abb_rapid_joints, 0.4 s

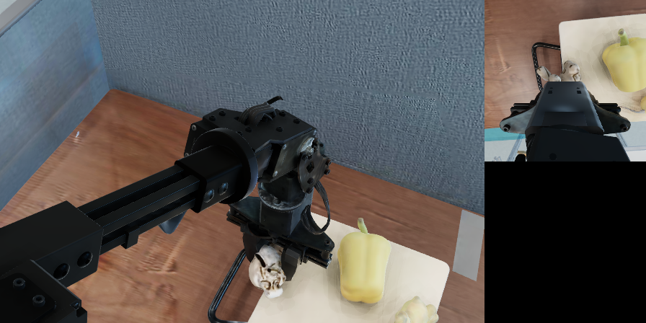R joints -10 14 6 1 68 -9, 333 -63 130, -1 1 -100, -3 -100 -1, 27. Camera 35 -191 633, 58 31 -75, 48 -88 0
MoveAbsJ [-10.0,14.5,6.3,0.7,67.6,-9.2], vmax, fine, tool0;
g_MoveTo 26.8;

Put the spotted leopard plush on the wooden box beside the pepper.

MoveAbsJ [-14.9,13.7,10.2,0.7,64.2,-10.0], vmax, fine, tool0;
g_MoveTo 0.0;
